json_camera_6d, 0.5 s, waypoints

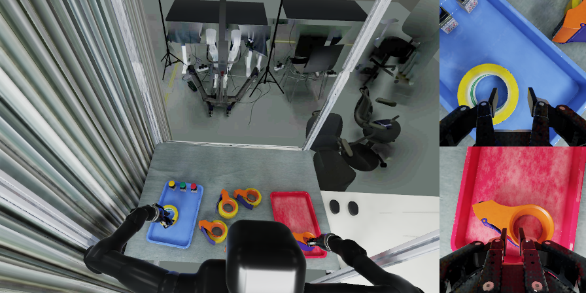R 464 484 1133, -21 32 92, 97 -4 24, 19. L -272 390 1205, 34 38 86, 57 65 -51, 47. Camera 1284, 2 -62 -78
{"right": {"position": [0.464, 0.484, 1.133], "rotation": [-0.117, -0.947, 0.301, 0.971, -0.044, 0.237], "gripper": 0.019}, "left": {"position": [-0.272, 0.390, 1.205], "rotation": [0.750, -0.661, -0.002, 0.569, 0.647, -0.508], "gripper": 0.047}}

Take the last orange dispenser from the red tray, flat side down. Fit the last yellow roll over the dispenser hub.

{"right": {"position": [0.474, 0.488, 1.147], "rotation": [-0.112, -0.944, 0.310, 0.971, -0.038, 0.236], "gripper": 0.018}, "left": {"position": [-0.272, 0.402, 1.220], "rotation": [0.750, -0.661, -0.002, 0.569, 0.647, -0.508], "gripper": 0.047}}
